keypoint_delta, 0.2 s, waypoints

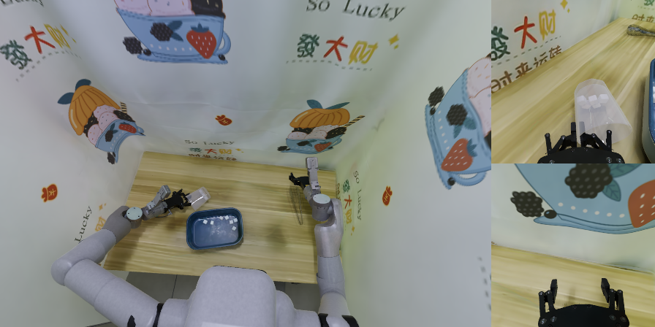R 244 1039 476, -9 60 79, 99 1 11, 70. L -273 1142 413, 74 42 53, 58 0 -81, 5. Camera 1181, 0 89 46, 100 0 0

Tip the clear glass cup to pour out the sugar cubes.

L500500500497500504503500496
